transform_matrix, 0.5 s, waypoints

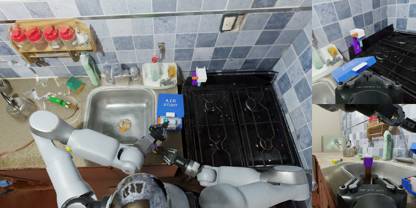R 285 -23 62, 53 85 -3, 85 -53 0, 15. L 387 -96 170, 69 -56 -46, -68 -72 -15, 0. Camera 21 -42 1143, 43 1 -90, -3 -100 -2
right matrix: 0.015 0.848 0.529 0.285 0.023 -0.529 0.848 -0.023 1.000 -0.001 -0.027 0.062; gripper: 0.015
left matrix: 0.242 -0.678 0.694 0.387 -0.417 -0.719 -0.557 -0.096 0.876 -0.155 -0.456 0.170; gripper: 0.000

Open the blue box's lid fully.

right matrix: 0.016 0.848 0.529 0.285 0.024 -0.530 0.848 -0.023 1.000 -0.001 -0.029 0.062; gripper: 0.000
left matrix: 0.250 -0.666 0.703 0.407 -0.410 -0.731 -0.546 -0.103 0.877 -0.152 -0.455 0.156
